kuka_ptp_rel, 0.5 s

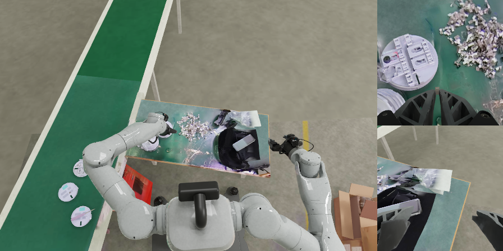R joints -143 -37 143 -117 60 37 17, 389 -442 219, 80 15 -58, 16 -99 -3, 79. L joints -5 -49 26 -88 -130 38 32, 521 136 107, 32 -17 -93, -31 -95 7, 4. Camera -105 27 1299, 49 -1 -87, -5 -100 -2

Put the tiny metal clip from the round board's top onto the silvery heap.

L: PTP_REL {A1 5.64, A2 -11.22, A3 -3.56, A4 7.24, A5 -3.23, A6 -7.49, A7 5.99}
L: GRIP(0.0)
